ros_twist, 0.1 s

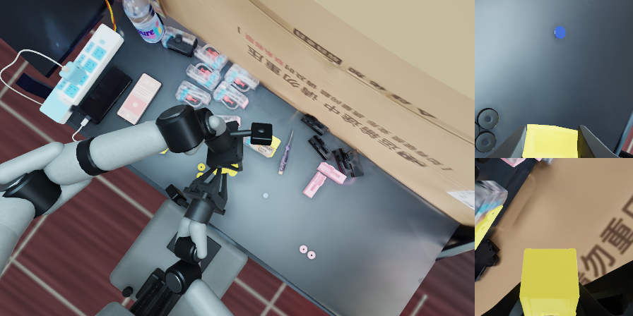R 434 56 116, 93 20 -30, 14 56 81, 23. L 473 30 132, -13 -56 -82, -74 -49 46, 26. Camera 441 -2 834, 6 6 -100, 59 -81 -1

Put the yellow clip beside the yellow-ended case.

right_twist: {linear: {x: 0.000, y: 0.000, z: 0.000}, angular: {x: 0.00, y: 0.00, z: 0.00}}
right_gripper: {position: 0.012}
left_twist: {linear: {x: 0.001, y: 0.000, z: 0.007}, angular: {x: 0.01, y: 0.00, z: -0.03}}
left_gripper: {position: 0.018}
